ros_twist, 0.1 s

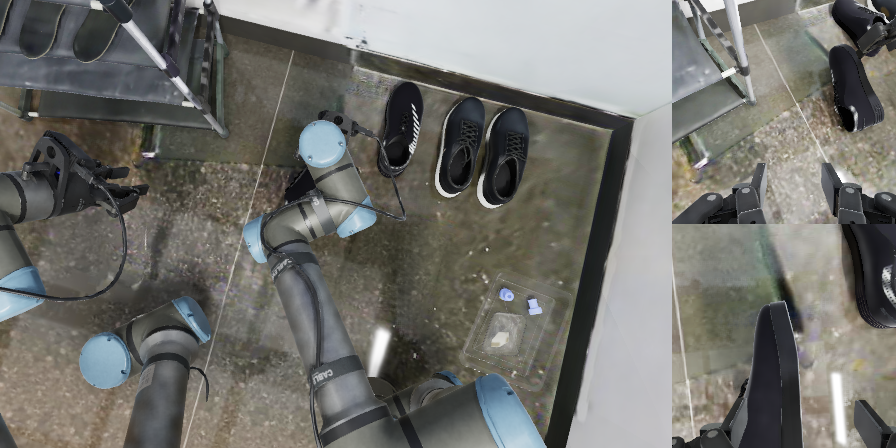R 549 -30 158, 13 1 -99, -10 -100 -2, 87. L 378 304 346, 40 -26 -88, -40 -91 9, 50. Camera 336 -112 1079, 9 3 -100, 27 -96 0

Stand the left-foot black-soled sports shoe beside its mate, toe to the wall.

right_twist: {linear: {x: -0.021, y: -0.037, z: 0.036}, angular: {x: -0.03, y: -0.05, z: 0.01}}
right_gripper: {position: 0.088}
left_twist: {linear: {x: 0.007, y: -0.023, z: -0.026}, angular: {x: -0.07, y: 0.00, z: -0.17}}
left_gripper: {position: 0.050}
